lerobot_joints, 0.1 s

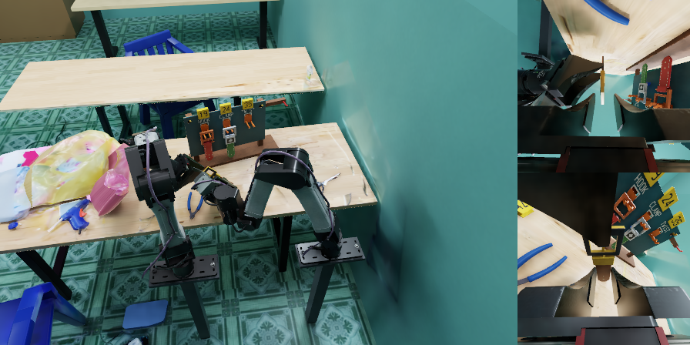R joints 70 117 39 70 56 -34, 278 95 90, 97 25 -7, 23 -73 64, 30. L joints 14 90 61 -63 41 -92, 281 156 147, 12 -65 -75, 96 26 -7, 38. Camera -539 74 974, 69 -10 -72, -14 -99 0
{"right_j1.pos": 70.2, "right_j2.pos": 116.8, "right_j3.pos": 39.4, "right_j4.pos": 70.1, "right_j5.pos": 55.6, "right_j6.pos": -33.7, "right_grip.pos": 34, "left_j1.pos": 13.6, "left_j2.pos": 90.1, "left_j3.pos": 60.8, "left_j4.pos": -63.4, "left_j5.pos": 41.0, "left_j6.pos": -91.9, "left_grip.pos": 43}

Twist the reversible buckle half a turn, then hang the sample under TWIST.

{"right_j1.pos": 70.2, "right_j2.pos": 116.8, "right_j3.pos": 39.4, "right_j4.pos": 70.1, "right_j5.pos": 55.6, "right_j6.pos": -33.7, "right_grip.pos": 19, "left_j1.pos": 12.8, "left_j2.pos": 90.0, "left_j3.pos": 60.6, "left_j4.pos": -64.0, "left_j5.pos": 40.3, "left_j6.pos": -92.0, "left_grip.pos": 42}
